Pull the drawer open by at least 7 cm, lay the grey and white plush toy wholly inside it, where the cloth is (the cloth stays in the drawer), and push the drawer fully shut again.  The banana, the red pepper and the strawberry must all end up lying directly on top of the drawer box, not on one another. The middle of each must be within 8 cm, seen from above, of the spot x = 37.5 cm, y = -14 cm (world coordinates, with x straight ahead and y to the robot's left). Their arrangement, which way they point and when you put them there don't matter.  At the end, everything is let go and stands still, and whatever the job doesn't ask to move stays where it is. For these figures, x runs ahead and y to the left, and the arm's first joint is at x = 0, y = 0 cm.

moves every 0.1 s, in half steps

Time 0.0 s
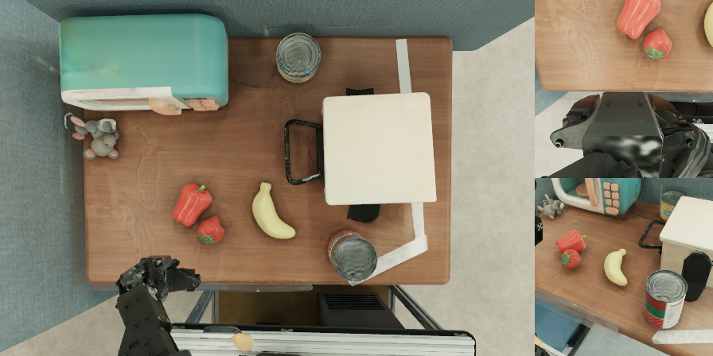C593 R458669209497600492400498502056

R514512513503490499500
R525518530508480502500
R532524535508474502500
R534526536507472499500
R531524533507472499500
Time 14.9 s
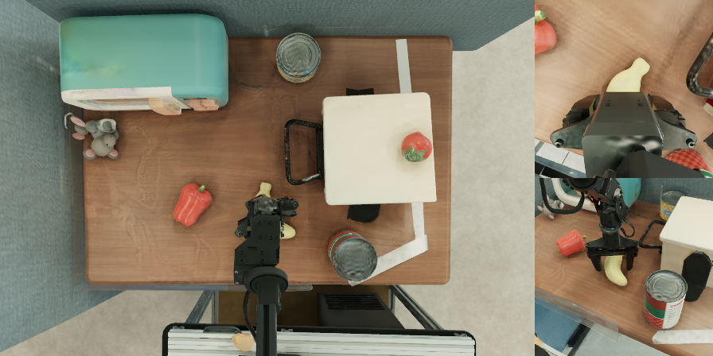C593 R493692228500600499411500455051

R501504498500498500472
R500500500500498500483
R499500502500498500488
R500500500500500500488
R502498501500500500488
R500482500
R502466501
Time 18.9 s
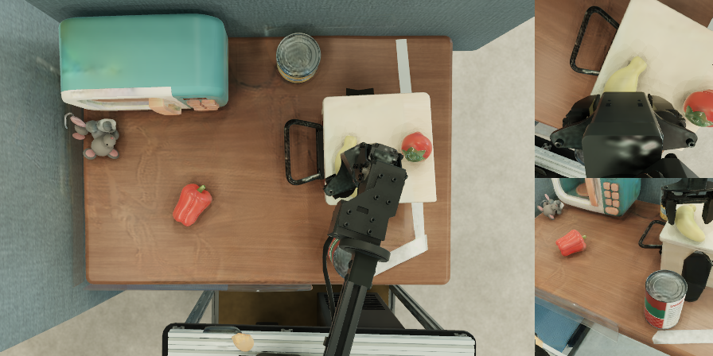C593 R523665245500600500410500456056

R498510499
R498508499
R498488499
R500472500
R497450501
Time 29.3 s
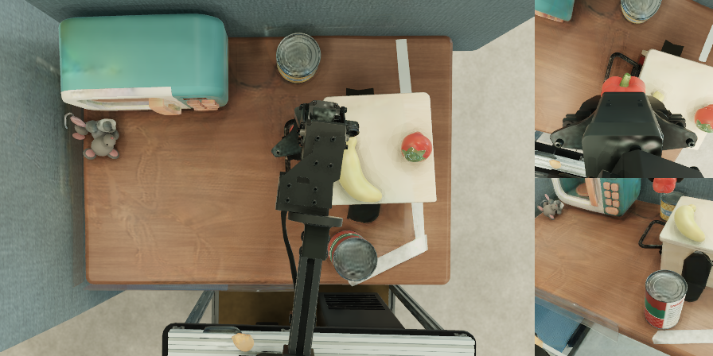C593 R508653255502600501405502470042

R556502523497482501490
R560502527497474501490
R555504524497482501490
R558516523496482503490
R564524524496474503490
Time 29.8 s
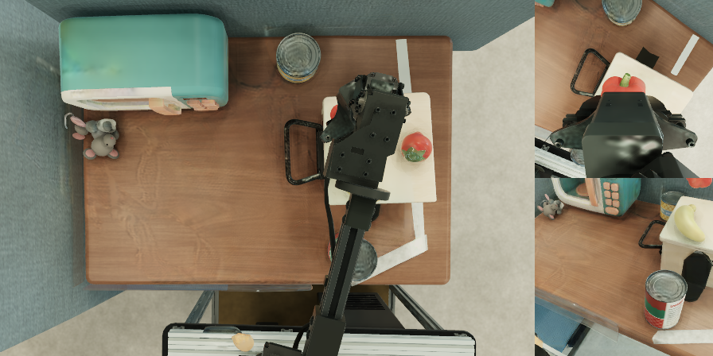C593 R523652262502600501414502448042

R557526521497482501490
R549544513497482501490
R543560512496474503490
R528562507495484502490
R517554502497496501490
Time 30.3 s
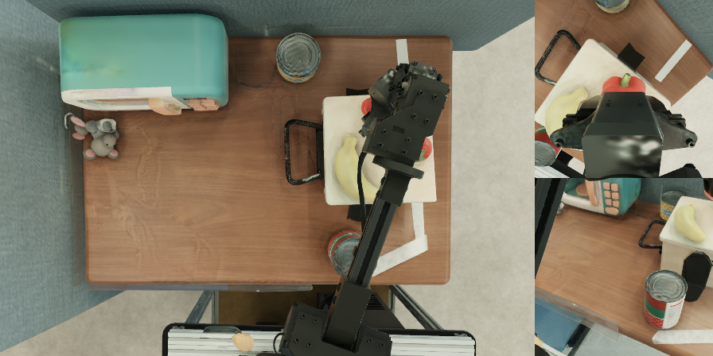C593 R533661265501600500424501435042

R507534499
R504526497
R503516499497500501515
R501514498497500501515
R501512498497500501511
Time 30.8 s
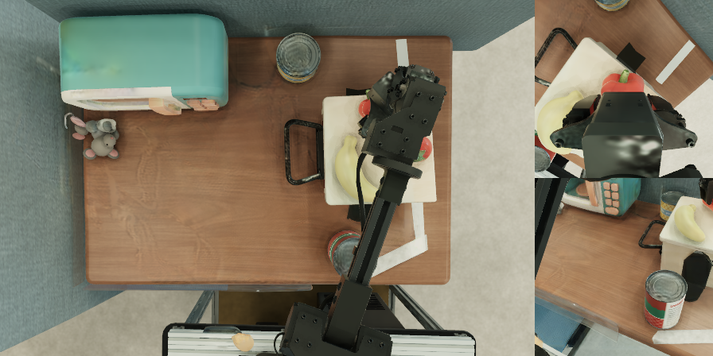C593 R533663265501600500425501434055

R504512497
R503510499
R503512499
R501510498
R501490498
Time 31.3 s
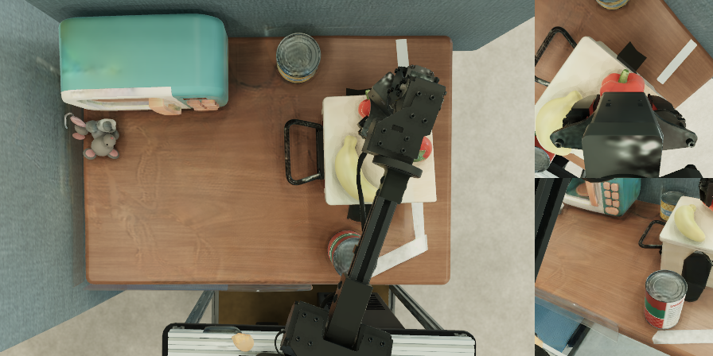C593 R533664265501600499425500434056

R500472500
R499448502
R501432503
R501456503
R502486501
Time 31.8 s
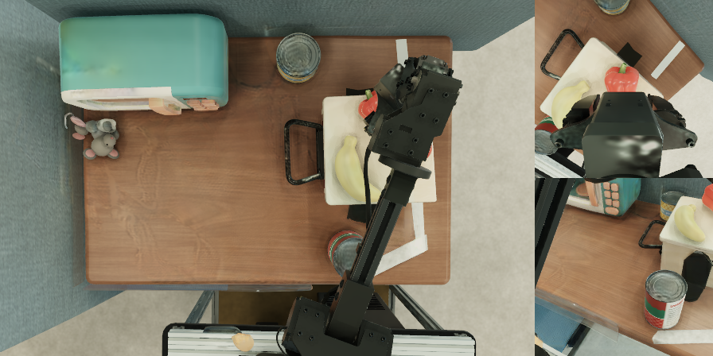C593 R533653265501600500425501433056

hold
hold
hold
R471494491500510500500
R442490481499518502500
R455492487500510500500
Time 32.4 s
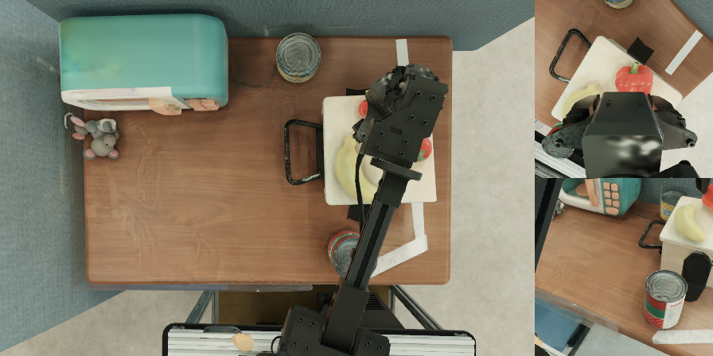C593 R529657262499600495420496440056

R444478491505510498500
R434488484504522500500
R430490479503522499500
R426498482503520499500
R426510482503522499500
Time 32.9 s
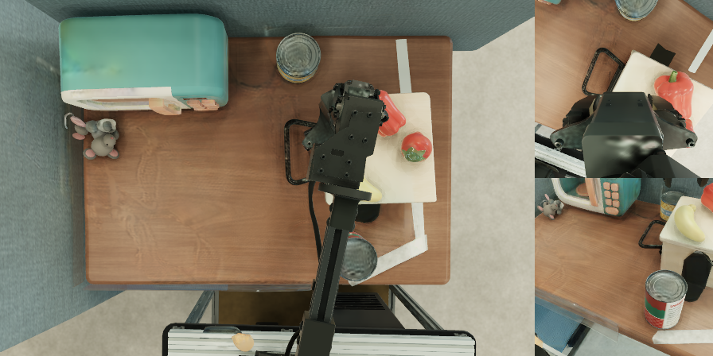C593 R516656258500600496411498454056

R432514480503522499500
R441526485503520499500
R446540487504522500500
R452546485502522501500
R464552487500522500500
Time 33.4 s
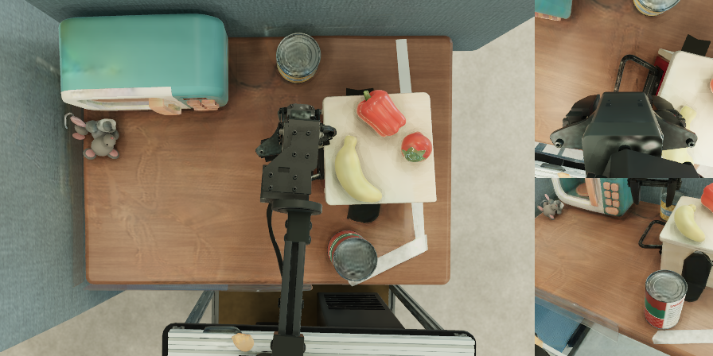C593 R503666254500600496403499475056

R470558492503522499500
R477560493503522499500
R483538494500514500500
R490532497500506500500
R493532501502506501500
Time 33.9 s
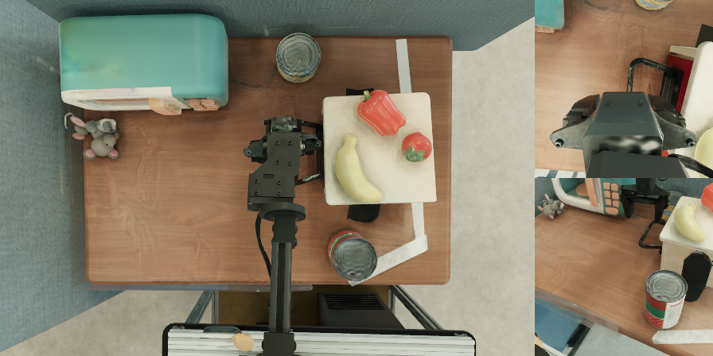C593 R499675253501600500400501490056

R495538497500506500500
R494532499498506499500
R494524499
R494520499500502500500
R494518499
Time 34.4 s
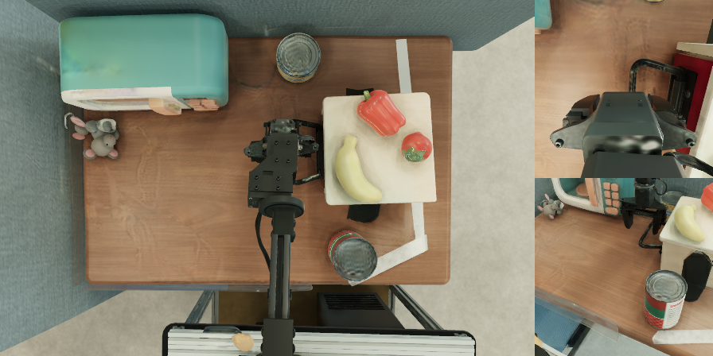C593 R498682253501600499400501495056

R496518500500504500500
R496516500
R494516499
R494510499
R496506500
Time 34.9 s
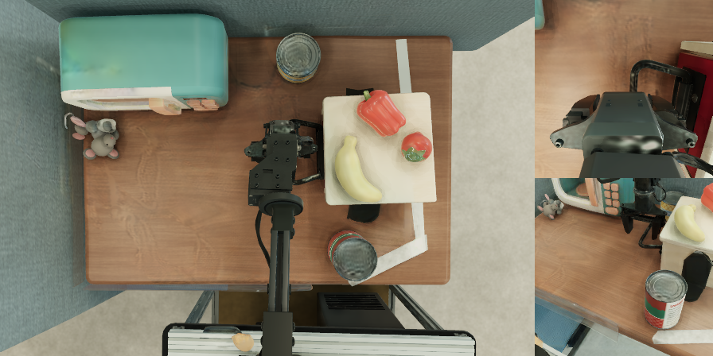C593 R498686253501600499400501496056

R496502500
R496502500
R496502500
R496502500
hold
hold
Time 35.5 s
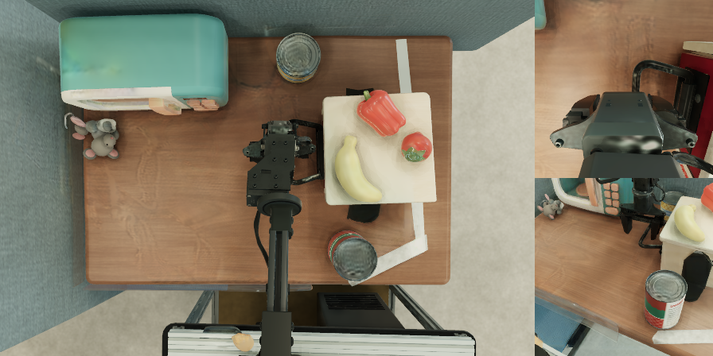C593 R498686253501600499400501496056

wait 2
R476496499500502500500
R453490502
R431494500
R424494501
R414496498
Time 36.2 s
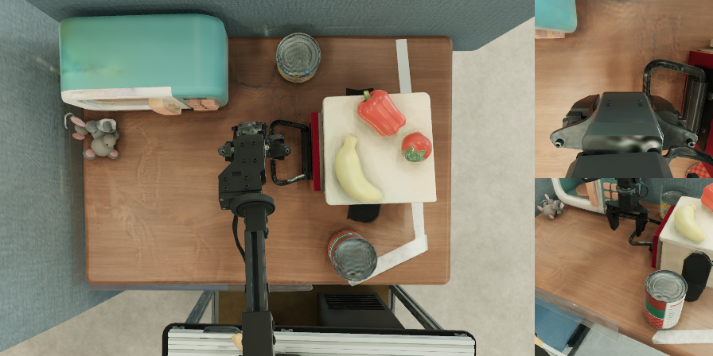C593 R487686253501600499400501500056

R428496498
R440496500
R449496500
R453496500
R457496501
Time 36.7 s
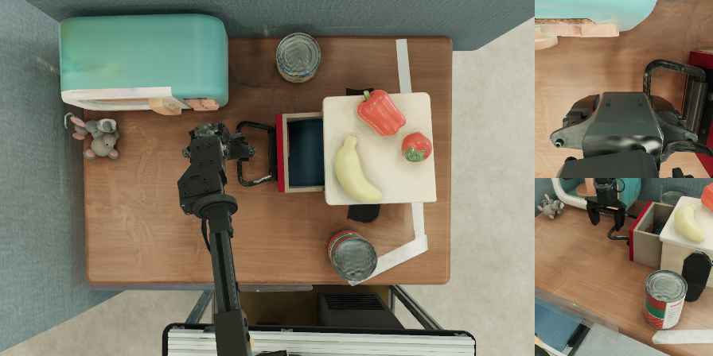C593 R476686252501600499400501499056

R462498500
R469498500
R473496500
R475496501
R475496501
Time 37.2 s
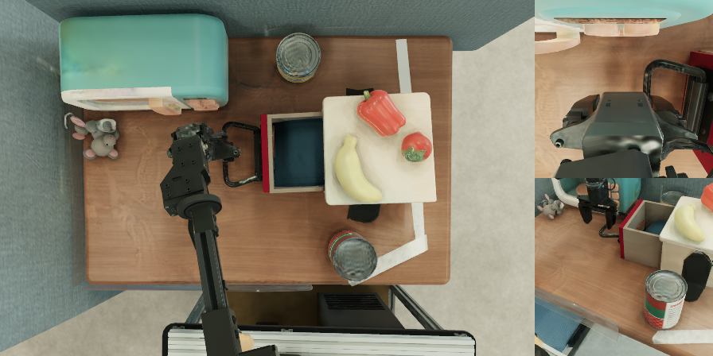C593 R471686252501600499400501499056

R475496501
R479496501
R484496501
R490496502
R490496502
R490496502
R493496501
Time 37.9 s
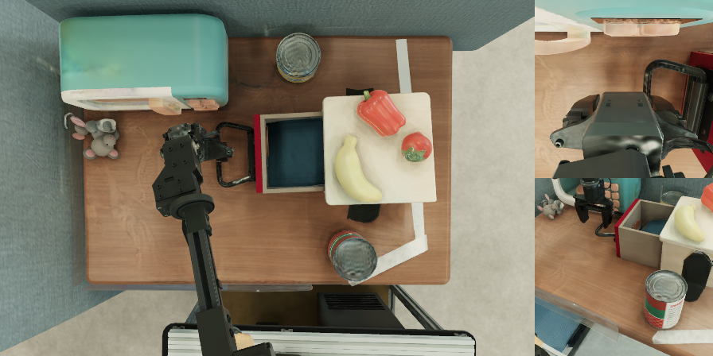C593 R468686252501600499400501498056

R493496501
R496498500
R496498500
R497498501
R497498501
R496498500
hold
R506494501
R515490501
R511470501
R507450499
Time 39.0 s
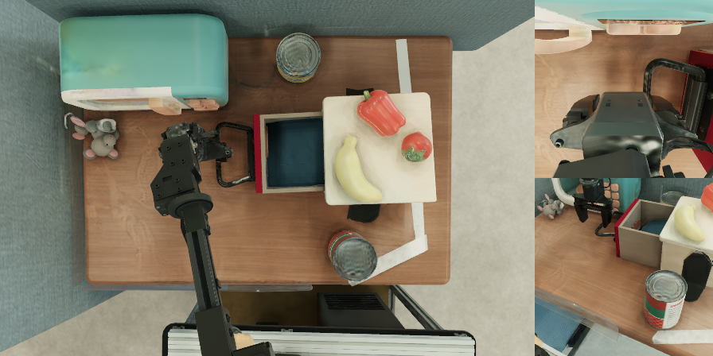C593 R468684252502600497400502498057

R474444503
R438440508
R426466506
R431492504
R442500505
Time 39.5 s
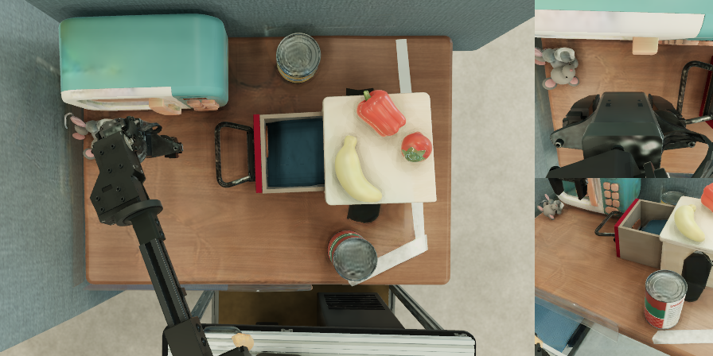C593 R451672254500600502400500497057

R443516503496500498500
R444520506
R451520505
R474518503
R482520505
